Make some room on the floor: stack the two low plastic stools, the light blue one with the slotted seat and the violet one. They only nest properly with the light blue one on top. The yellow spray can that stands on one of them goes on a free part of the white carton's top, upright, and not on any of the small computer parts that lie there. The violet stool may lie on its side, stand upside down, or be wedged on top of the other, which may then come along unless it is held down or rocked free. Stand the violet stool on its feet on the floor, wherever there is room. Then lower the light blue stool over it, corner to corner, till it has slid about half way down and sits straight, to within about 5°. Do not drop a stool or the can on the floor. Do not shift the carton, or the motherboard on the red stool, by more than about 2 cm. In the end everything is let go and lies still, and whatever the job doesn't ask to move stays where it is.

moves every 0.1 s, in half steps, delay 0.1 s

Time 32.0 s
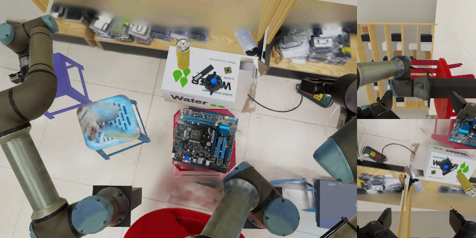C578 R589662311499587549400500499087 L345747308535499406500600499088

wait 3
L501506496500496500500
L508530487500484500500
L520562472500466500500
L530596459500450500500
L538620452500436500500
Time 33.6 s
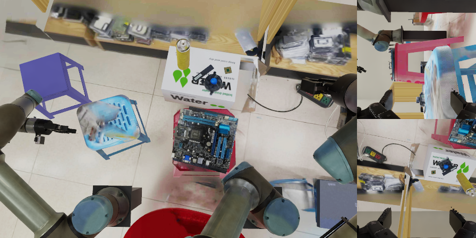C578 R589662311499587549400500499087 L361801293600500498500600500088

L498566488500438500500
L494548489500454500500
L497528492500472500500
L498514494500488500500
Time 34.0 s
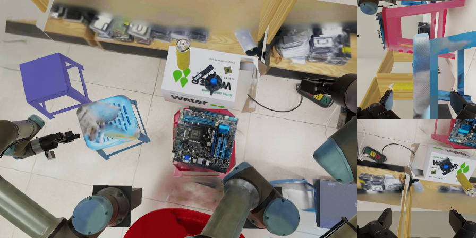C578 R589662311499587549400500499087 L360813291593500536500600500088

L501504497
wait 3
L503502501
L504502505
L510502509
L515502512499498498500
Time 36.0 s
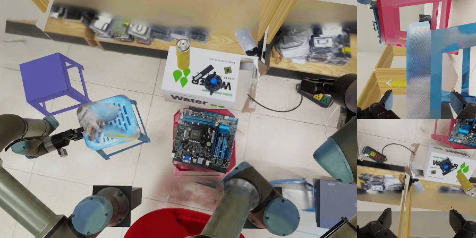C578 R589662311499587549400500499087 L374814297592499538501600500088

L503498503500500500460
L503498501500500500460
L500500500500500500460
L501500502501500502460
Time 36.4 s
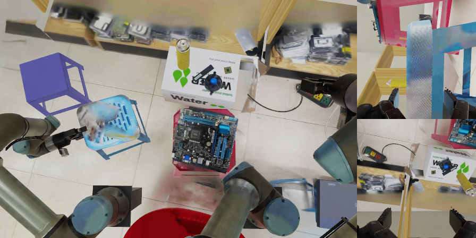C578 R589662311499587549400500499087 L375814298592499538501600499063

L499500503501500502460
L501500502501500502460
L498498501500500500460
L498498501500500500460
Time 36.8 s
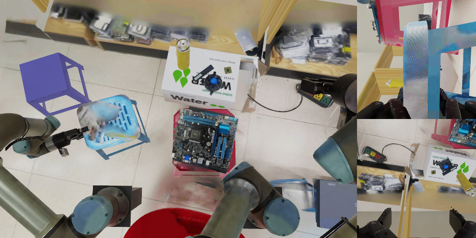C578 R589662311499587549400500499087 L375814298592500538500600499051

hold
hold
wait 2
L500484500
L500468500
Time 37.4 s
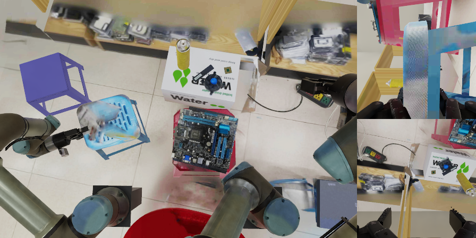C578 R589662311499587549400500499087 L375814298592500538500600499051

L498436501500504500490
L497418503500506500490
L489414506500518500490
L486426507500526500490
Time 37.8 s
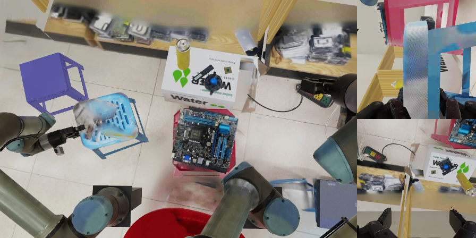C578 R589662311499587549400500499087 L374802298594500535500600500051

L476440511500538500490
L474448511500540500490
L471454515500544500490
L472456512500544500490
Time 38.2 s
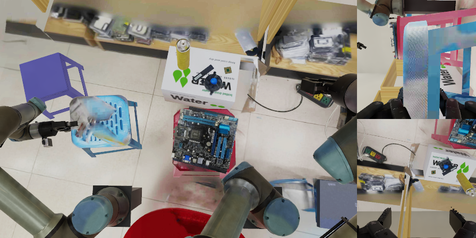C578 R589662311499587549400500499087 L370791300599500514500600500051

L472456512499544498490
L472458510499544498490
L471456513499542498490
L472458512500544500490
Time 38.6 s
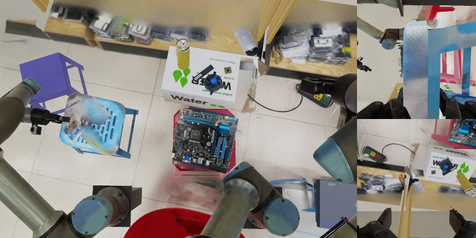C578 R589662311499587549400500499087 L364782302599500486500600500051

L472456512500544500490
L472458512500544500490
L471456513498542501490
L471458513498544501490
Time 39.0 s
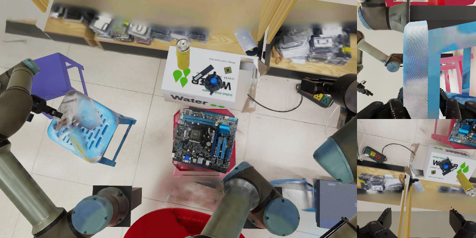C578 R589662311499587549400500499087 L358774305591500459500600501051

L471456513497544499490
L469458513499544498490
L469456513499542498490
L469458513500544500490
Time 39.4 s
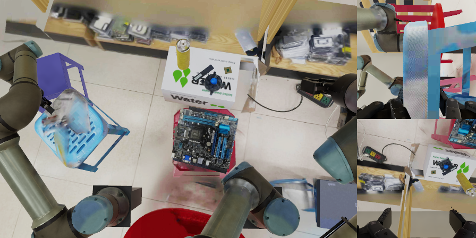C578 R589662311499587549400500499087 L353766307577500436500600500051

L471456513500544500490
L469458513500544500490
L469456513500544500490
L467458514497544499490
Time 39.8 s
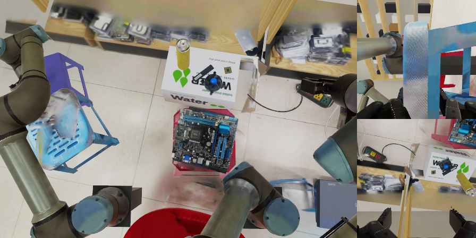C578 R589662311499587549400500499087 L347757310556500417500600501051

L469456513497544499490
L467456516498544501490
L469456515500544500490
L468452518500544500490
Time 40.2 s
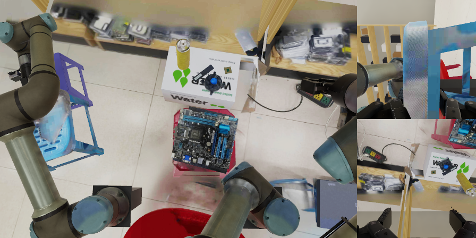C578 R589662311499587549400500499087 L340749312531499405501600500051

L467452516500542500490
L467452516500544500490
L467452516500544500490
L468452518500544500490
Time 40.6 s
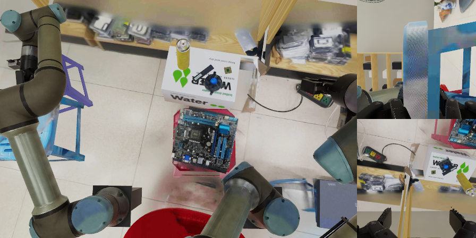C578 R589662311499587549400500499087 L333740316499500400501600500051

L468454518500542500490
L468454518500544500490
L469456515500542500490
L471458515500540500490
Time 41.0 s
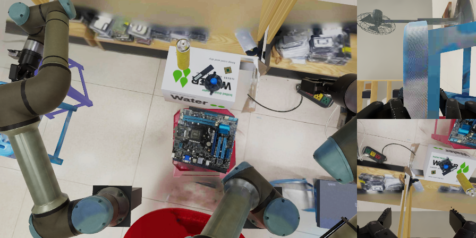C578 R589662311499587549400500499087 L328732318476500403501600500051

L479468512500530500490
L486478509500522500490
L495490504500510500490
L499496503
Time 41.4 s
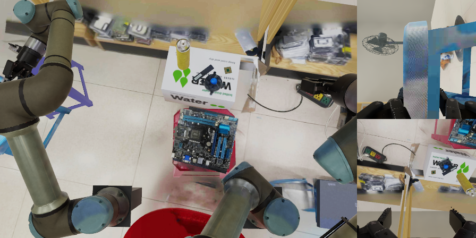C578 R589662311499587549400500499087 L324727320459500409501600499051

hold
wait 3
L498504511500506500490
L493512545500522500490
L487520594500546500490
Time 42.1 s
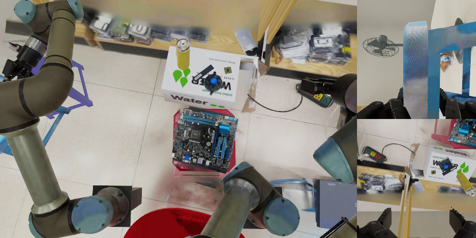C578 R589662311499587549400500499087 L324727322456500410501600499051

L490530644501566502490
L502534678501578502490
L521538694503580501490
L539534690500576500490
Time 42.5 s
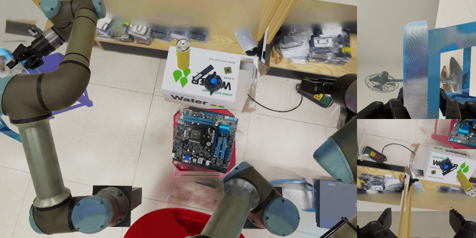C578 R589662311499587549400500499087 L323732348424500435500600499051

L546528662500562500490
L537520610500540500490
L519510548502518499490
L506504511
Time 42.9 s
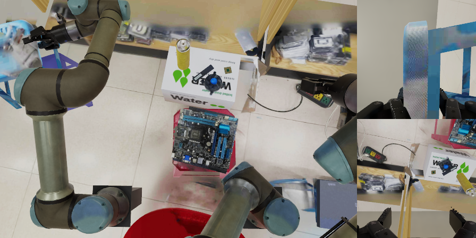C578 R589662311499587549400500499087 L330736374406500466500600500051

hold
hold
hold
hold
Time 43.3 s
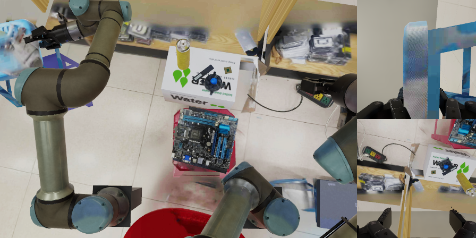C578 R589662311499587549400500499087 L330737375406500467500600500051

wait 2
L498504501
L496506501
L494516502497498499490
L492526501
L494532500
L494534500
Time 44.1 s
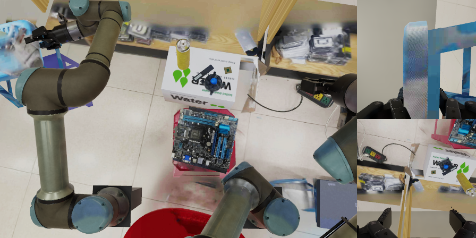C578 R589662311499587549400500499087 L330739375406500466501600499051

L496534499
L497536499
L499534498
L499538498
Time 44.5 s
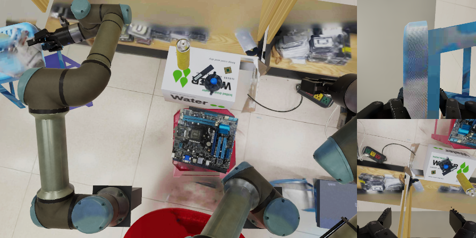C578 R589662311499587549400500499087 L329744375406500466501600500051

L499536498
L499536498
L499536498
L499536498
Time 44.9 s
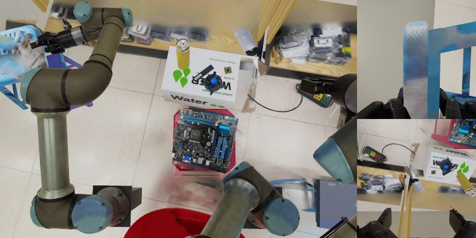C578 R589662311499587549400500499087 L329750375406500466501600500051

L498536501
L498536501
L500536500
L499534498
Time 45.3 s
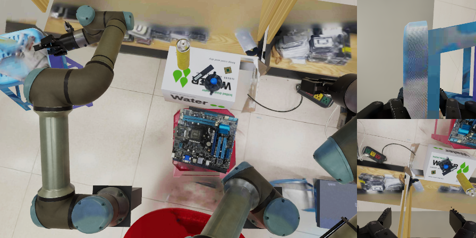C578 R589662311499587549400500499087 L329756375406500466501600499051

L499534498
L499536498
L499536498
L498536501
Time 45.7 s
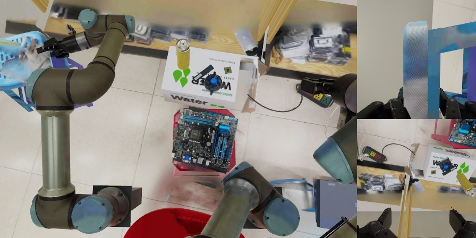C578 R589662311499587549400500499087 L329761375406500466501600499051

L498534501
L500534500
L499534498
L499536498
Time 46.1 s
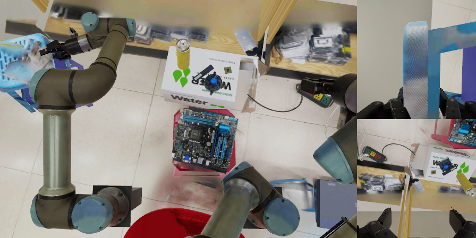C578 R589662311499587549400500499087 L329767375406500466501600499051

L499524498
L499522498
L500522500
L498526501
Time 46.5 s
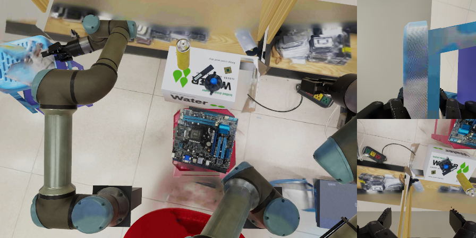C578 R589662311499587549400500499087 L329771375406500466501600499051

L499524498
L499522498
L499522498
L499518498
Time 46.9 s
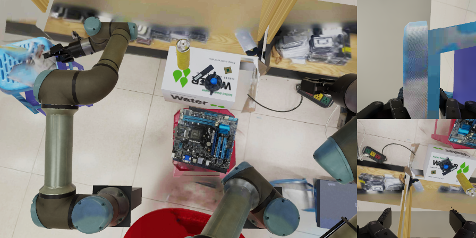C578 R589662311499587549400500499087 L329775375406500466501600499051

L499516498
L499516498
L499518498
L498516501
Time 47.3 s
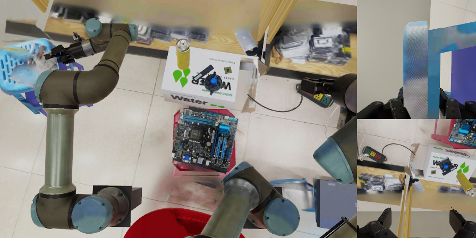C578 R589662311499587549400500499087 L329777375406500466501600499051

L498514501
L499512498
L499510498
L499512498
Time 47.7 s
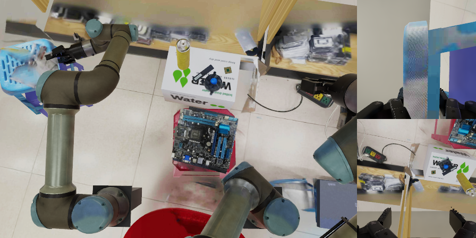C578 R589662311499587549400500499087 L329779375406500466501600499051

L499512498
L499510498
L499510498
L499510498
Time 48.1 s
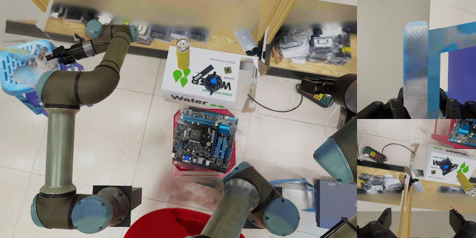C578 R589662311499587549400500499087 L329780375406500466501600499051

L499510498
L499510498
L499510498
L497508499
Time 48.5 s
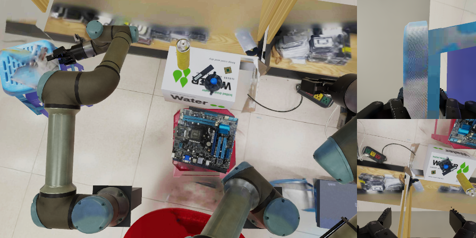C578 R589662311499587549400500499087 L329781375406500466501600499051

L498508501
L500510500
L499510498
L499510498
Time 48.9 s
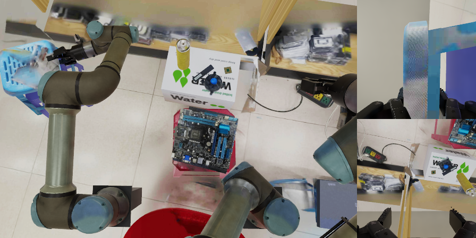C578 R589662311499587549400500499087 L329782375406500466501600499051

L499508498
L499506498
L499506498
L499506498
L499506498
L499506498
L499506498
L499504498
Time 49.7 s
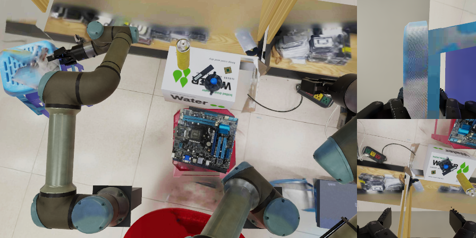C578 R589662311499587549400500499087 L329783375406500466501600499051

hold
hold
hold
L497502499500498500537
L497502499500500500537
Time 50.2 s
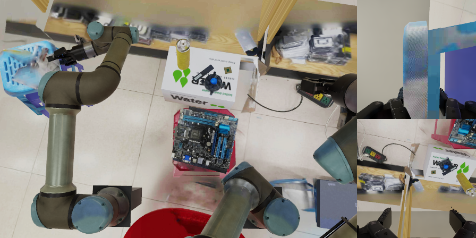C578 R589662311499587549400500499087 L329783375406500466501600499051

L500500500500500500537
L500500500500500500530
L501496502500500500517
hold
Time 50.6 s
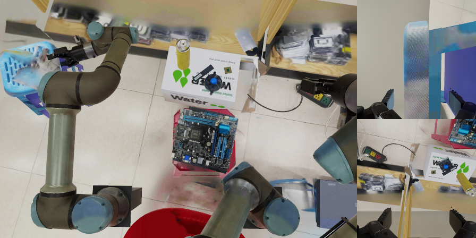C578 R589662311499587549400500499087 L329783375406500466501600499086

hold
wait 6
L505498502
L508498504
L517498507
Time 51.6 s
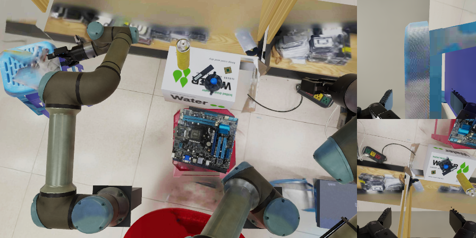C578 R589662311499587549400500499087 L329783375406500466501600499087

L522500509
L527496509
L527494509
L529490509
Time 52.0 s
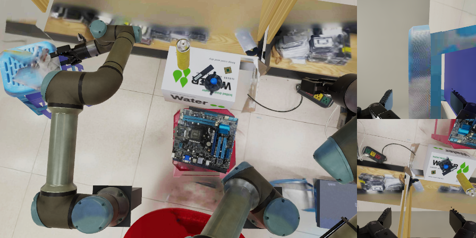C578 R589662311499587549400500499087 L333782376406500466501600499087

L529488511
L522490507
L542472517
L566456525
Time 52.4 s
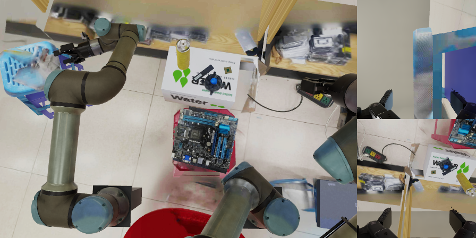C578 R589662311499587549400500499087 L338780378406500466500600499087

L570456528
L549468518
L520486510
L510494503
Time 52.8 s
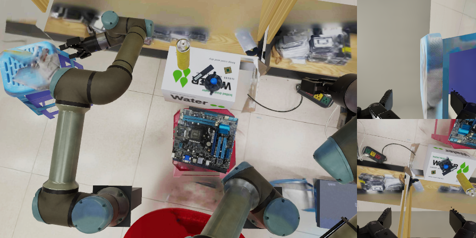C578 R589662311499587549400500499087 L348773382406500466500600499087

hold
hold
hold
hold
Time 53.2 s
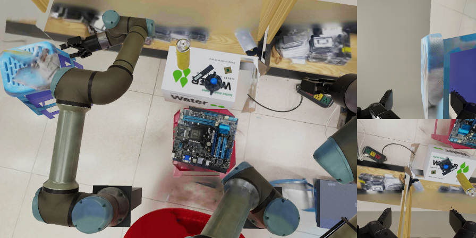C578 R589662311499587549400500499087 L349772382406500466500600499087

hold
hold
hold
hold
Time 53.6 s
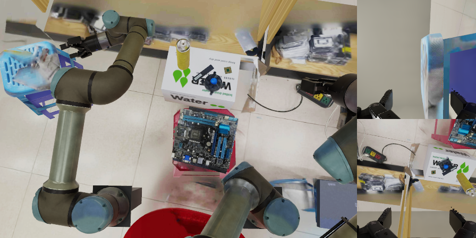C578 R589662311499587549400500499087 L349773382406500466501600499087

hold
hold
hold
hold
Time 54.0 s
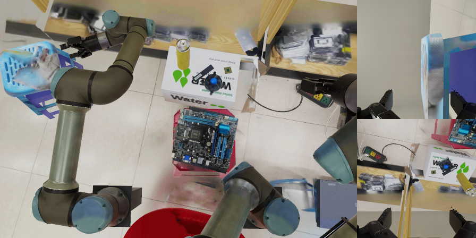C578 R589662311499587549400500499087 L349773382406500466501600499087

hold
hold
hold
hold
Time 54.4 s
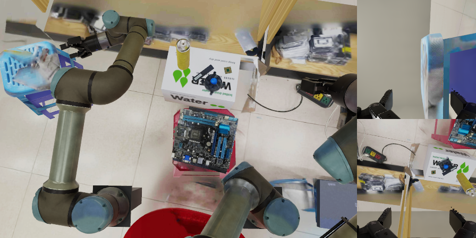C578 R589662311499587549400500499087 L349773382406500466501600499087

done
